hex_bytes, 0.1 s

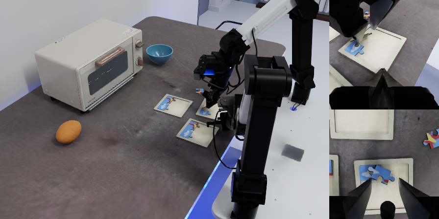R 171 727 997, -21 97 11, 44 -1 90, 45. L 216 743 916, -11 57 81, 99 0 14, 0. Camera 758, 0 61 80, 100 0 0

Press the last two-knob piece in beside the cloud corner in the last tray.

8008008008008008007A1800800800800800800FF0
